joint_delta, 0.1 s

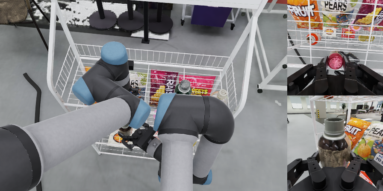R joints -177 -7 114 -261 -36 -21, 464 106 132, 49 83 -26, 86 -51 0, 65. L joints -208 -69 114 -134 -90 -33, 528 117 299, -1 1 -100, 8 -100 -1, 34. Camera 145 -27 1071, 47 7 -88, 14 -99 -1

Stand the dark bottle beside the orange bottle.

R504519460533504494460 L501513499483500508466
